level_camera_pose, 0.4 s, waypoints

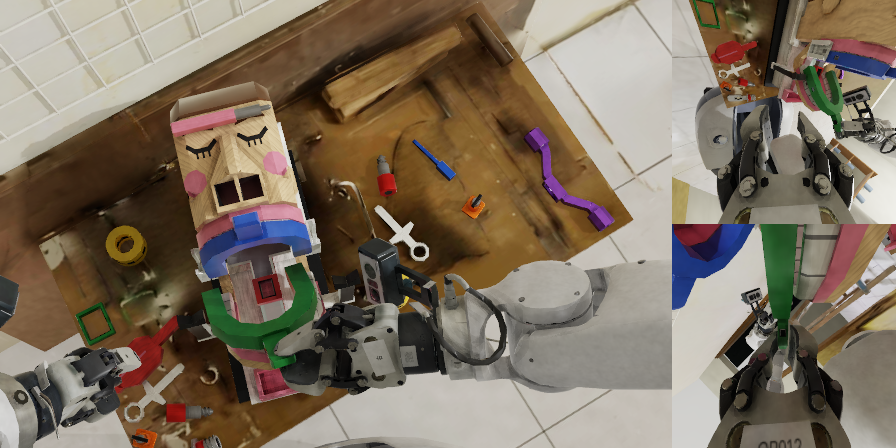R -48 843 97, -98 20 -7, 19 69 -69, 13. L -208 862 87, 40 85 35, 70 -53 48, 35. Camera 1114, 0 97 26, 100 0 0
R488711274402520493519569431013 L448716272540585535570447548035

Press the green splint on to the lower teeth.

R487713276403524499519572433000 L448716272540585535570447548036
